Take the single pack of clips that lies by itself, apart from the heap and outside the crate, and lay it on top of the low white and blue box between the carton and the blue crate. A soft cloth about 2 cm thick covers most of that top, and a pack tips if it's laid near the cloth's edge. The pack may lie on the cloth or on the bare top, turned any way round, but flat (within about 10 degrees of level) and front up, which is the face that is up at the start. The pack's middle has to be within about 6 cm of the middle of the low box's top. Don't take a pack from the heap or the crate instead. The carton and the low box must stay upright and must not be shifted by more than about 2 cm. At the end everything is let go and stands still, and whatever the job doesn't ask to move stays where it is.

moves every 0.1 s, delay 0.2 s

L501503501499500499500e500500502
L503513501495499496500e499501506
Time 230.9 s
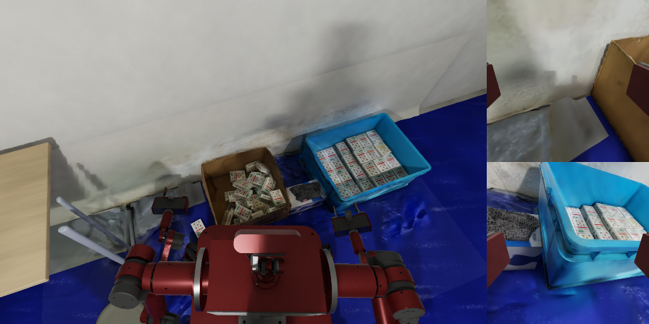C559 R620823374503538593595471509092e636803229 L407822400501538593600502499092e403816256

L506526502491498492500e497503513
L509536503487497488500e497504519
L512543502482496487500e496504526
L516548499479495486500e495504532
L519549495476495485500e494503535
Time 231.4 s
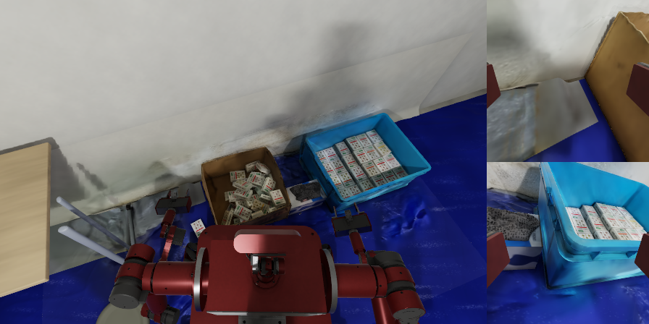C559 R620823374503537593595471509092e636803229 L411839401504557582599486505092e402818265

L520548489474494486500e494502538
L520543484473494488500e494500539
L519536478471494490500e494498540
L516528474471494492500e494497540
L512519472473495495500e494495538
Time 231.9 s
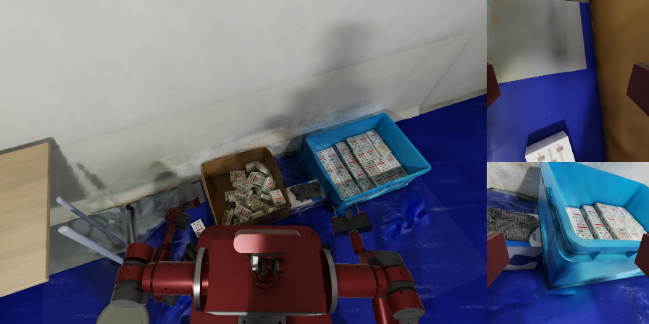C559 R620823374503537593595471509092e636803229 L422864393514589544592472528092e399818284

L508511471474495497500e494494535
L504504473476495498500e495493532
L501499476479496500500e496493528
L499496480484498501500e496494522
L499495485489499501500e497495515
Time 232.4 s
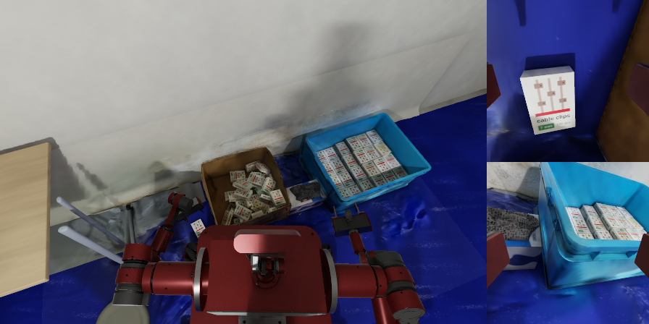C559 R620823374503537593595471509092e636803229 L426870377516599499587486547092e397815302

L499497491493499501500e499497508
L499499497e500499503
hold
hold
hold
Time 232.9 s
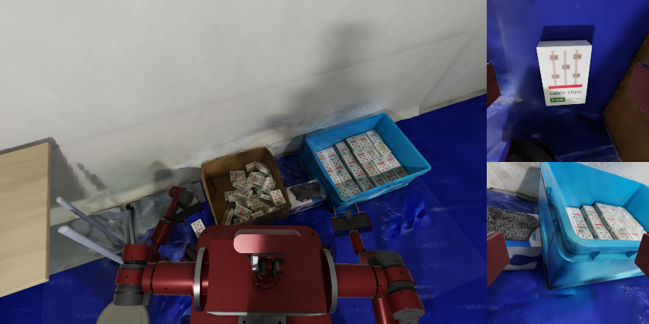C559 R620823374503537593595471509092e636803229 L425868374514598488587493549092e396814308

hold
L502509498
L503518497
L504526496500499500500
L505531495
L505526495
L504520497
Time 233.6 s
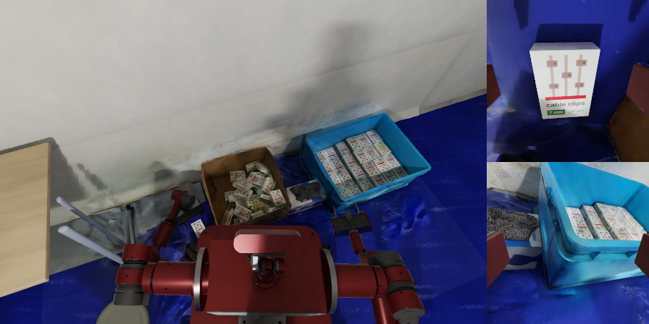C559 R620823374503537593595471509092e636803229 L426879372514598488586493550092e397815306

L502516498
L502512498
L501506499500500500460
L500501500500500500460
L500500500500500500482
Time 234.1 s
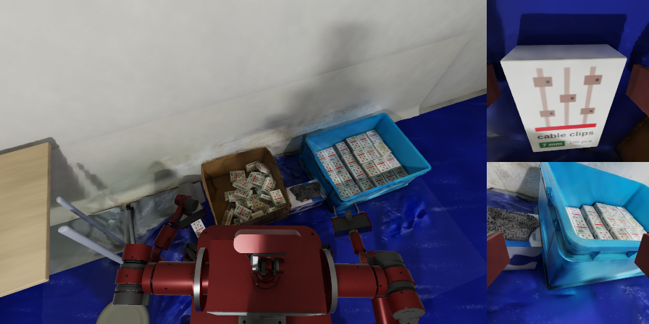C559 R620823374503537593595471509092e636803229 L428886371514598488586493551067e398815304

L500500500500500500493
L500500500500500500493
L500500500500500500493
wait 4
L500493500
L500486501
L498478505
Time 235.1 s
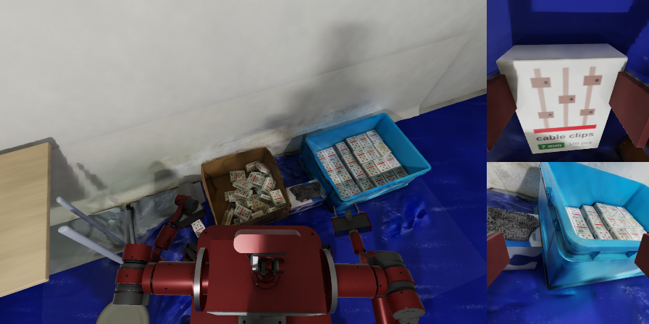C559 R620823374503537593595471509092e636803229 L428885371514598488586493550056e398815305

L496471509500500500504
L493460517500500500490
L491451523
R495498503 L489445529501499500504
R490495506 L488443531
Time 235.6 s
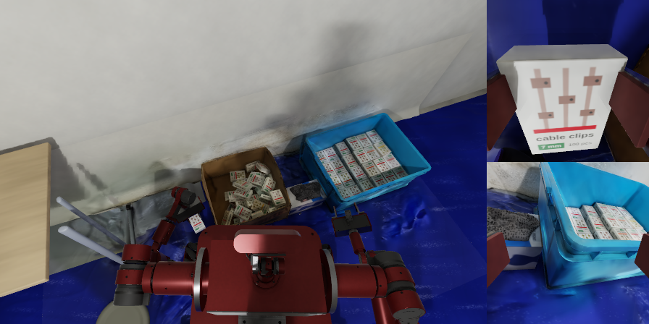C559 R620823374503537593595471509092e636804230 L425867377514598488586494550056e397812313

R482492511499498501500 L488443532500497500490
R476489515497496501500 L488443532500495500490
R468485519496493502500 L493443534501495500504
R462484521494490503500 L498444534501495500500
R459484521493489503500 L516450535501496500490
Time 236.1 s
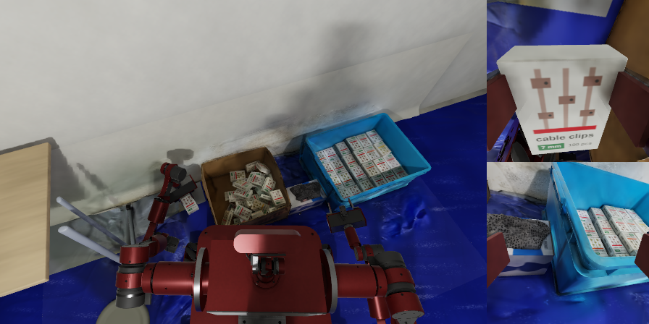C559 R609819380497542591595474516092e634809242 L419836394515598489583494556056e399801334

R457484520493489503500 L533457534500496500490
R455486517493488502500 L549473528500495499504
R454487515493488502500 L559487523501495499500
R453489513493488502500 L564495516500496500490
R452491511493488501500 L566498512500496500504
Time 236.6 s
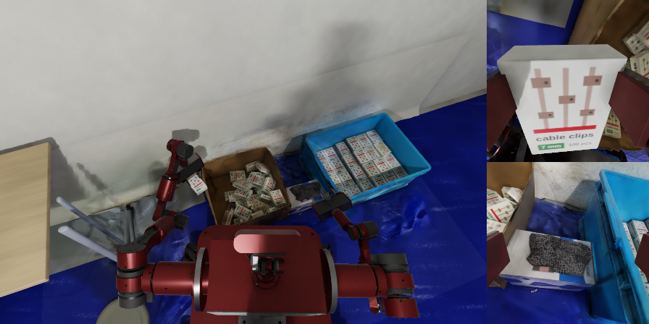C559 R586812390475554580590483539092e631816271 L439818409516598490577493564056e412787351

R451493508493488501500 L566500507501496500500
R451494505493488501500 L565501503501496500490
R451496502493488500500 L565502499500496500490
R450498500492488499500 L566501496500496499504
R451500498492488499500 L566501493500496499500
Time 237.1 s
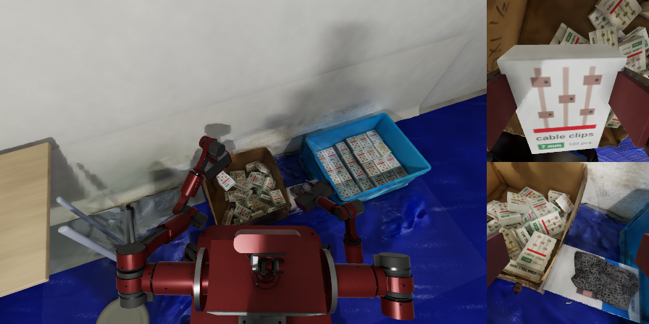C559 R559809394458564564579492561092e619816297 L474819412516598492571494570056e435782353

R451500497493488499500 L565502491500496500490
R458501497495491499500 L560502490500497500504
R465500497497494499500 L556501491500498500500
R476500498498497500500 L540501494500499500490
R483500499 L527500496
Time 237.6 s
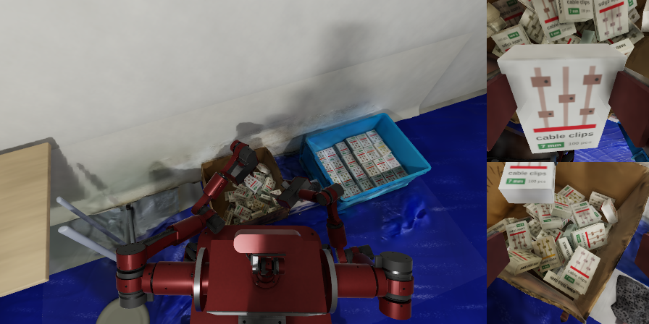C559 R535810392448572547566499575092e607813311 L507820407517598493566494575056e454776351

R491501499 L513500498500500500504
R498500500 L503499500
hold
hold
hold
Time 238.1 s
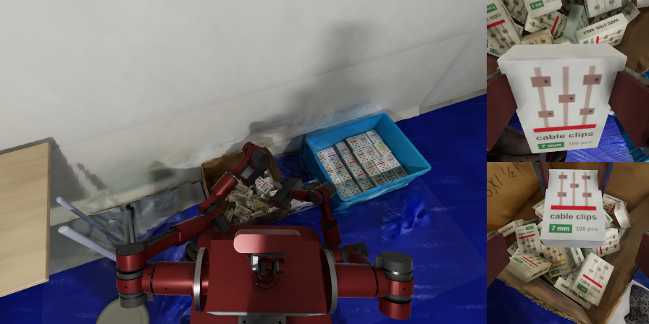C559 R531810392448572546565499576092e603812313 L515820406517598493566493575056e460772350

hold
Re507499505 Le500501499
R494506506500500501500
R494506507e506499504 Le500501499
R492508508500500501500
R494505507500500501495e506499504 Le499501500
R492509507500500502495
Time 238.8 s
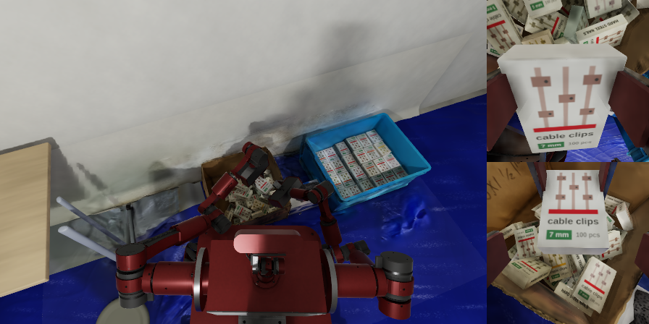C559 R528813395447571546566501575092e605812314 L515820406517598493566493575056e460772350

R494507505e507499503 Le500501499
R492510506
R494508506e506498505 Le500501499
R495506504
R494508505
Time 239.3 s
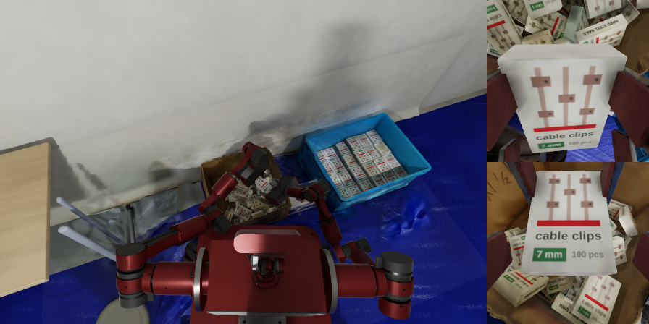C559 R524817398446570546566502575089e606811316 L514820406517598493566493575056e460772350

R496505503500501501461
R499501500500501501461
R500501500500500500486
R500500500500500500494
R500500500500500500494
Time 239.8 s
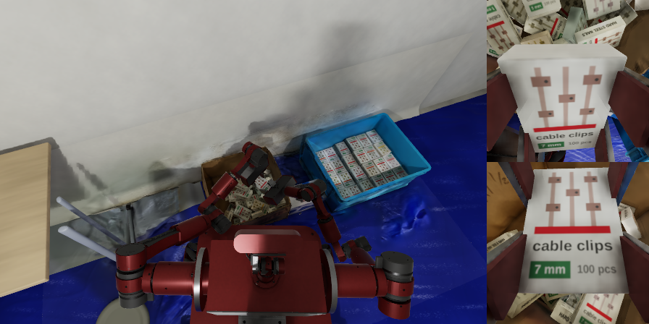C559 R523819400445570547566502575056e606811316 L514820407517598494565493575056e460772350

R500501500500500500494
R500500500500500500504
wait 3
L500501500500499500533
L500500500500500500533
L500500500500500500511
hold
hold
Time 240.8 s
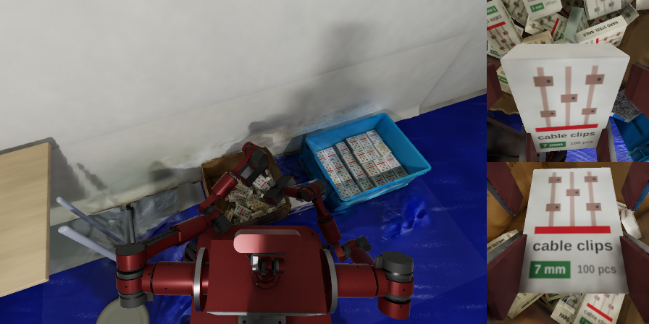C559 R523819400446570547566502575056e607811316 L514820406517598494566493575089e460772350

hold
R509500494 L498493500
R517500489 L497485500
R535501491500506500500 L487480500
R551501493500511499500 L477478499
R561502502499518499500 L470486497
R565501511499525499500 L466494495
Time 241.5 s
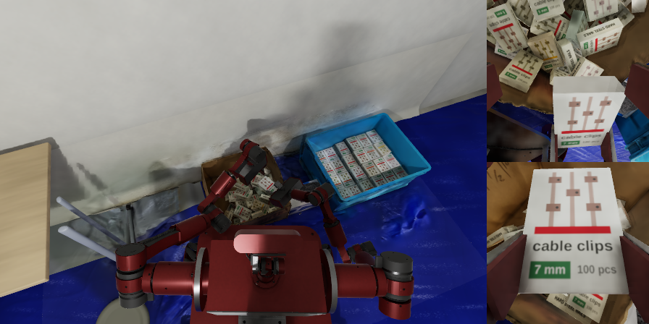C559 R537818396449569552572501569056e613813310 L509812406517598494566493575089e458773350

R564504515500527499500 L473499495
R563507518500526499500 L481500497
R558522516499526499500 L490500498
R552535515499526499500 L497500500
R535546510500518500500
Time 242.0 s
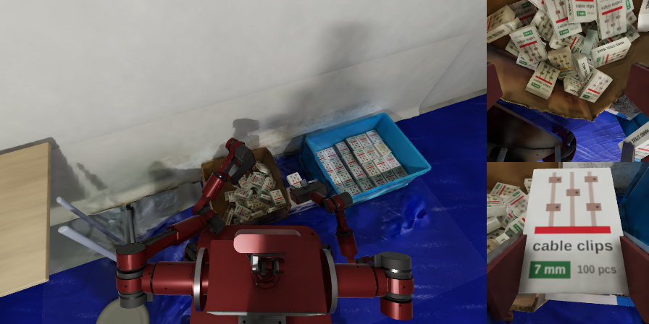C559 R572822404481570569597501526056e619816299 L497810405517598494566493575089e453777350

R521552505500510500500e496506471
R511545501499504500500e497504479
R504535500
R502526500
R501519500
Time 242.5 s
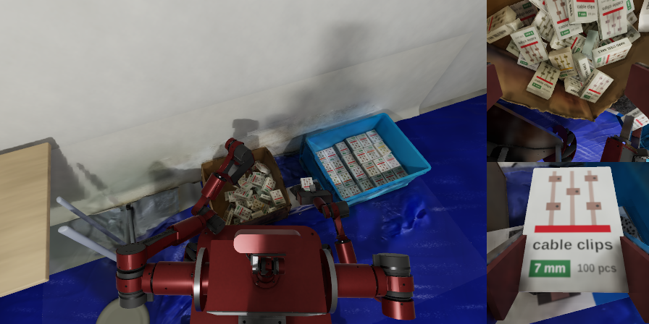C559 R583846407494571570600501507056e618818288 L497810405517598494566493575089e452777350

R500514500
R500511500
R501505500
hold
hold
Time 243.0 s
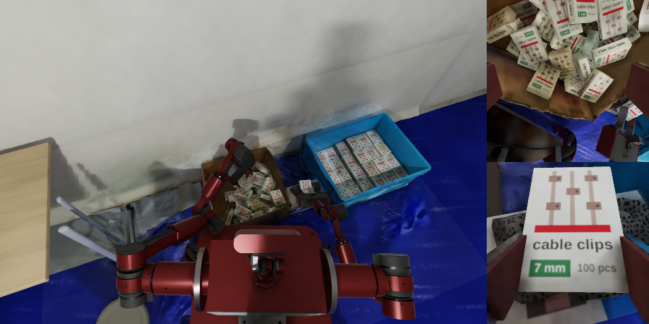C559 R583852407494571570600501508056e619819285 L497810405517598494566493575089e452777350

hold
R500500499500500500530
R500500499500500500530
R500500500500500500509
hold
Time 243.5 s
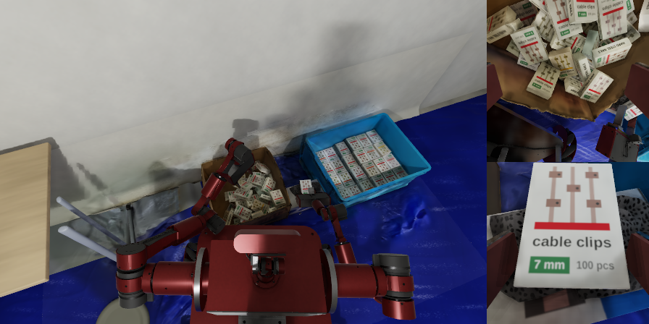C559 R583852407494571570600501507086e619819285 L497810405517598494566493575089e452777350

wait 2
R500493496
R501486493
R501478487
R501471483
R502464477
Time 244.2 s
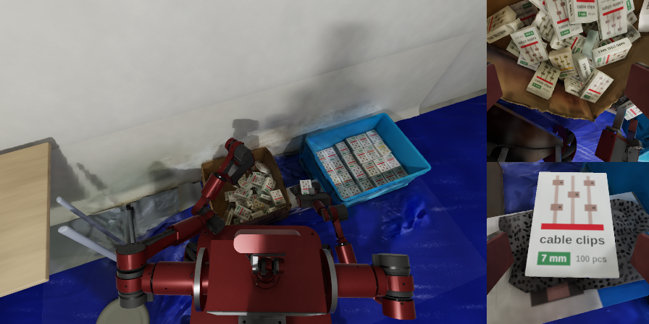C559 R583846404494571570600501507086e619819284 L497810405517598494566493575089e452777350

R502459473
R501467478
R502477484
R501489492
R500498498e495501498
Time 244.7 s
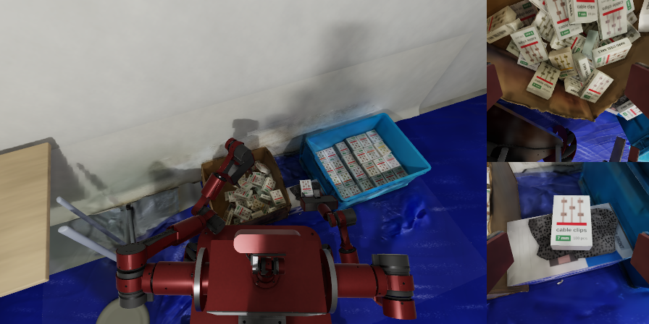C559 R584829392494571570600501507086e620819282 L497810405517598494566493575089e452777350

hold
hold
hold
hold
hold
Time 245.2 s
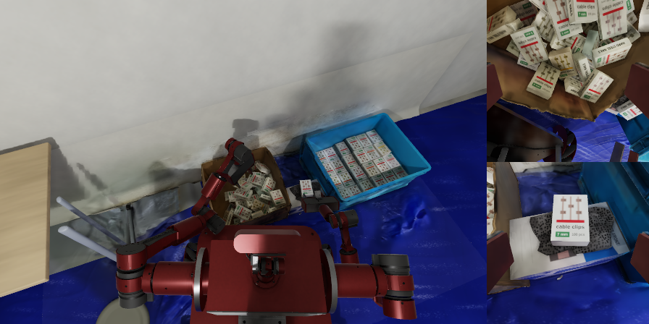C559 R585828391494571570600501507086e619819281 L497810405517598494566493575089e452777350

hold
hold
hold
hold
hold
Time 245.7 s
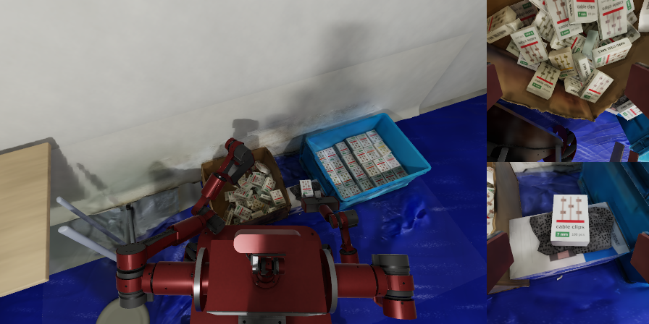C559 R585828391494571570600501508086e619819281 L497810405517598494566493575089e452777350

hold
hold
hold
hold
hold
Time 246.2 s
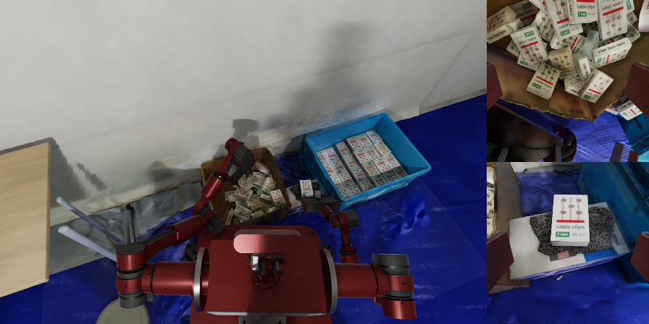C559 R585828391494571570600501508086e619819281 L497810405517598494566493575089e452777350

done
